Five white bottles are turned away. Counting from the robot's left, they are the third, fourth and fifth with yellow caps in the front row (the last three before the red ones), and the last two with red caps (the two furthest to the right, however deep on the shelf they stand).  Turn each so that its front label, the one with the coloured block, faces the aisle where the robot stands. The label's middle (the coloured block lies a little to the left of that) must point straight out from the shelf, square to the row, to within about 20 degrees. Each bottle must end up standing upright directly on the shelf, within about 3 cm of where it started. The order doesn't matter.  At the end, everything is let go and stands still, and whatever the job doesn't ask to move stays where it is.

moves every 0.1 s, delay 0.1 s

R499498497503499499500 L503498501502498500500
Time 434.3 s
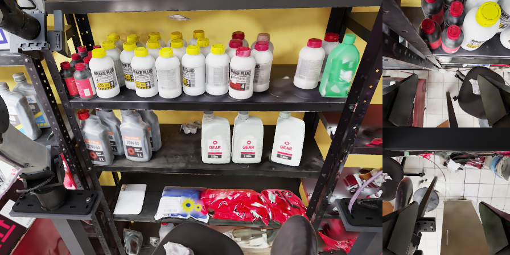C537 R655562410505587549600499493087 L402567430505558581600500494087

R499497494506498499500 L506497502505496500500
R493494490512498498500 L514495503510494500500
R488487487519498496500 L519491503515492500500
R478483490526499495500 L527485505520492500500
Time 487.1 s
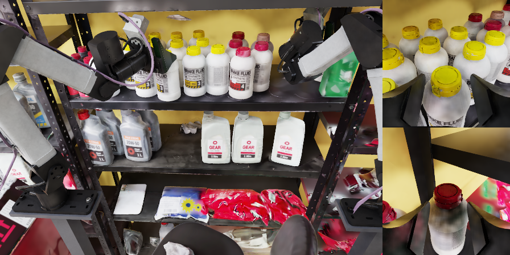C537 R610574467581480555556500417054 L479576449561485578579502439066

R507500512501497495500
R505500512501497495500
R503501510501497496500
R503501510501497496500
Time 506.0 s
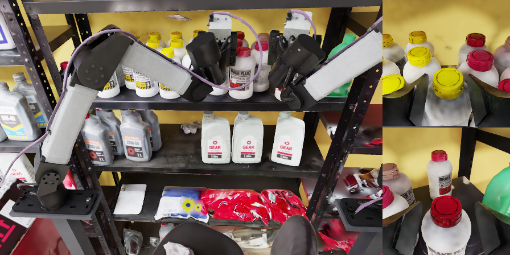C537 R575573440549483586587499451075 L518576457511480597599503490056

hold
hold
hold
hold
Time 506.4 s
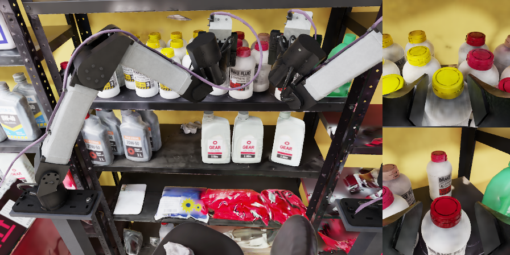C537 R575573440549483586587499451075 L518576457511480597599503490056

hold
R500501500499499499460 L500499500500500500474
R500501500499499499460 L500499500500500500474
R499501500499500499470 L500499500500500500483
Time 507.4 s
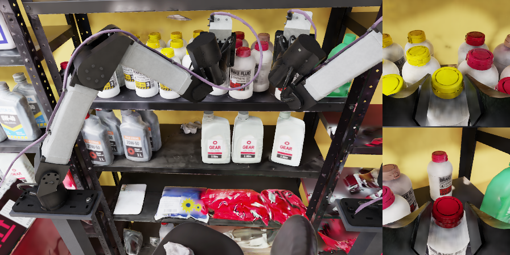C537 R575573440548483586587499451048 L518576457511480597599503489048

R490481506504491502490 L495466489504494492490
R490472506507485504490 L491457481505488491490
R490464505509480506490 L487449474506483490490
R491460505511474507490 L488450470507483489490
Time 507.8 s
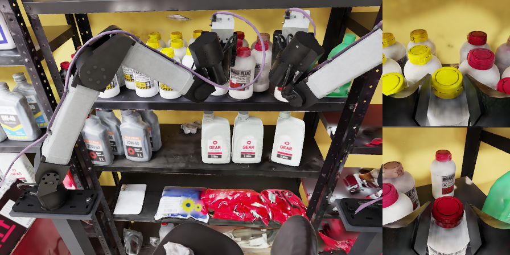C537 R573573441542485590590495457048 L519576455505481598600506497048

R493456505514471509490 L488452471508484487490
R494456503515470509490 L491470479506489488490
R491458501515469509490 L497487485504494490490
R489461498514474509490 L499487488504498491490
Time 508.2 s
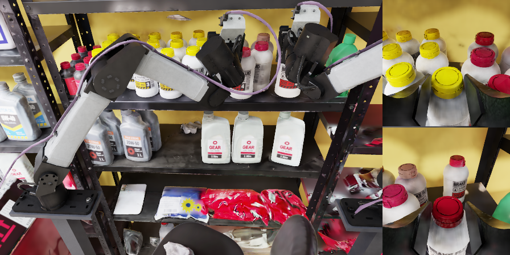C537 R573570442521485596597496478048 L518576449490481598599508511048

R489457496515474509490 L500489491503499493490
R490451494517473510490 L501498492501500497490
R494446491519471511490 L501498492501501498519
R495441489520471511490 L501497492501502499519
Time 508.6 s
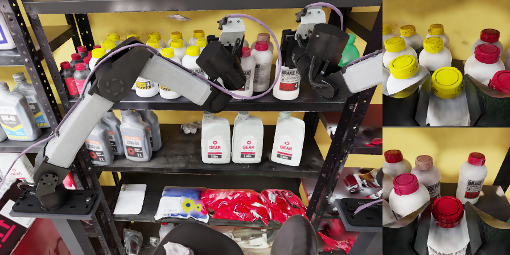C537 R572573443500488599600495500048 L517576449487481597599505514050

R493438487521470510490 L502498491501504499518
R490436485522469509490 L501498490501505499500
R492436484522471509490 L502497491501509499500
R494435483523473508490 L503491492501513498500
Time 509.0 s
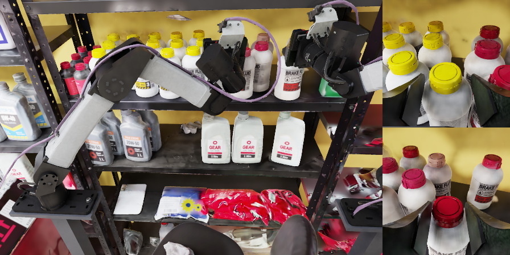C537 R572573443477490597597497523048 L517579448489481598599504512067

R497435484524477508490 L503487492501516499500
R500435485525481508490 L502484494501517498500
R501450488521487507490 L502485495501517498506
R504465492517493507490 L503485496501516498506
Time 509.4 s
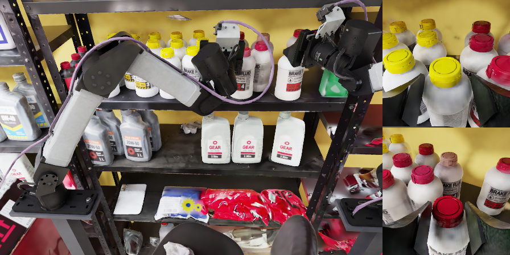C537 R572573443461489591592498539048 L518579446503482598600505498070

R505470494515496506490 L501486497501513498500
R504484495509498505490 L499486499500513498500
R502496497505498503490 L499486498500513498500
R502500498503499503490 L498487498500512498500
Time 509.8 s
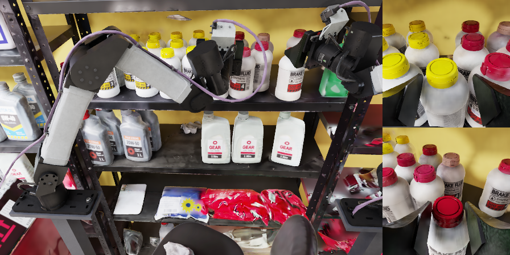C537 R573573442459487590591499541048 L519579447514483598599505487073

R502500497503499502519 L498487497500512498500
R503499497502499502519 L498487497501514498500
R506498496503504503526 L498487496501515498500
R509494496504508503511 L498487495500516498500
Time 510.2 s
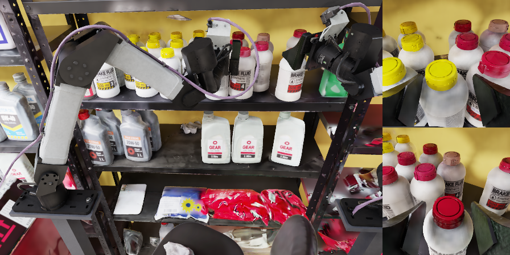C537 R573574442459487590591499541069 L519579447525484595597506475073

R514491497506516503506 L498487495500516497500
R518483499510523504500 L498487494500516497500
R518479498512527504500 L498487493500516497495
R520477498513529504500 L498488493500516497495
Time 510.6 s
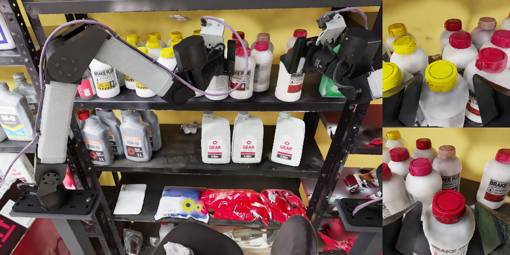C537 R573576441471487595596499529075 L519579447538485591592505462072

R521479499513530504500 L499488492500517497500
R522484500512531504500 L500489491500517498500
R521486500512532503500 L499490491500517498495
R521484498512531504500 L499491490500517498495
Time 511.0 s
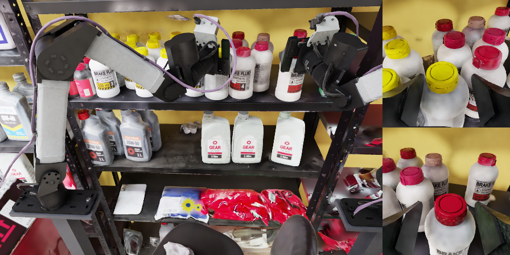C537 R573576441493482598600497507075 L519578447550486585586504450067

R518481497512528504500 L498491491500515498495
R515477497512523505500 L498491491500513498500
R513475498512518506500 L497492491500510498500
R510479498510512506500 L497492492500507498500
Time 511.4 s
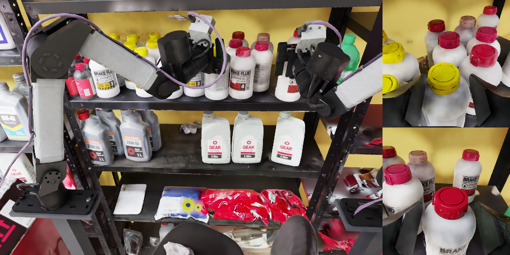C537 R574577441512478597599494487075 L519578447559487579580503440063

R507483499508507505500 L497492494500504498500
R502486499506504505500 L497493496501503498500
R499487500506502504500 L497493497
R499488501505502504500 L497493497
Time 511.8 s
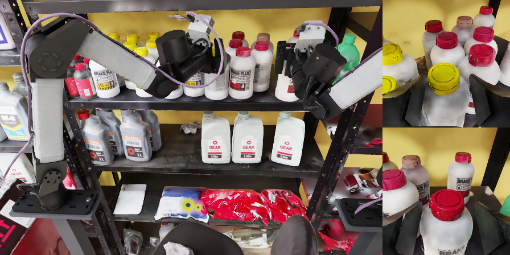C537 R574576441516476596598495482075 L520578447561487578579503439063

R501488501505502504500 L497493497
R502486500505501504500 L496493496
R502487500505501504500 L496493496
R502487500505501504500 L497493496
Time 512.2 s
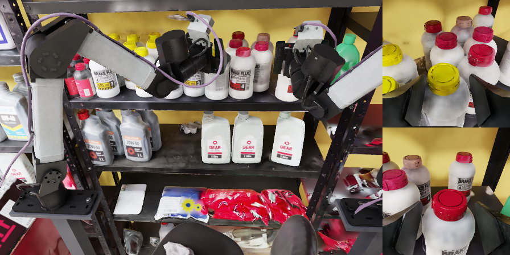C537 R574576441516476596598495482075 L520578447562486577578503438063

R502487500505502504500 L496493497
R502488500505501503500 L497493498
R502491499504501502500 L497494499
R501497499 L498494500
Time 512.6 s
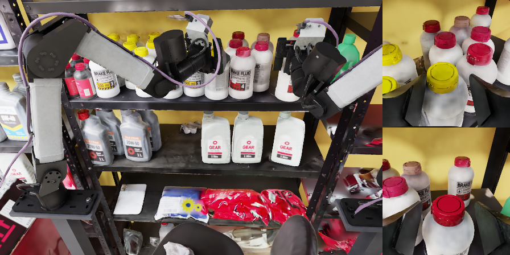C537 R574573441518473595598499481075 L519578447563487577577503437063

L498494500
L499494500
R499502500 L499494500
L499495500
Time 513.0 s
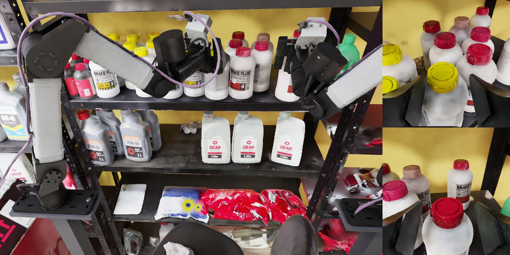C537 R575573441519472594598499480075 L519577446563486577577503437063

L499496501
L499497501
L499497501
L499498501
L499498501
L500498500
L500498500
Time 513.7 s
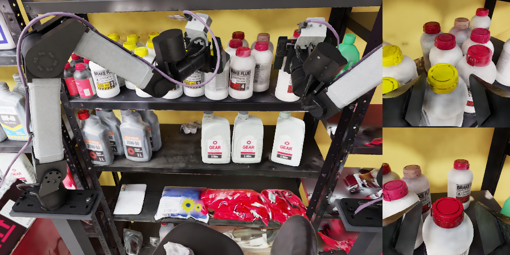C537 R575573441519472594598499480075 L519577446563486576577502437063

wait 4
L500500502
L500500504499501501500
L499499505499500501500
L498498507
L498498507
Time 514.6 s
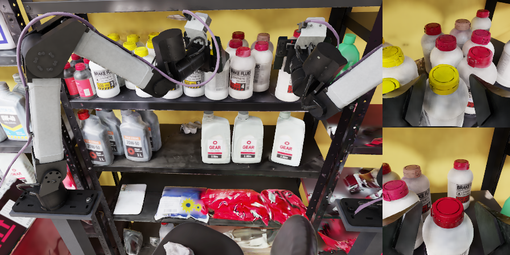C537 R575573441519472594598499480075 L519576447562485577578502437063

L499499506
R500501500500500500460 L501499504500500500467
R500501500499500500460 L501499502500501500467
R500501500500500500470 L502498502500501501481
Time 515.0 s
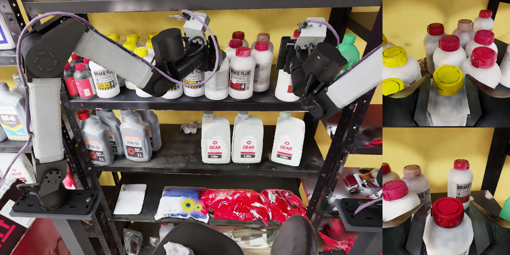C537 R575573441519472594598499480048 L518576448562485577578502438046

R500501500500500500483 L501499502499500501484
R500501500500500500483 L501499503499500501484
R500501500500500500483 L501499502499500500484
R499488499503499502490 L501492502501500498490
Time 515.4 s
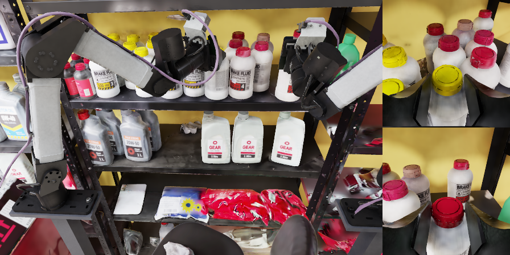C537 R575573441519472594598499480048 L518576448562485577578502438046

R498476498507498505490 L500484501503500496490
R498473498507498505490 L498469498505497493490
R498471497508498506490 L496455495506494489490
R498471497508498506490 L496456495506494489490
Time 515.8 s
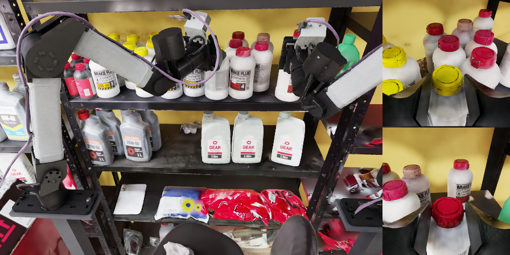C537 R574573441519472594598499480048 L518576448562486578579502438046

R498471497508498506490 L492446494507487487490
R498471497508498506490 L490436491508482484490
R498471497508497506490 L490435490508476484490
R498471497509497506490 L490435492508473483490
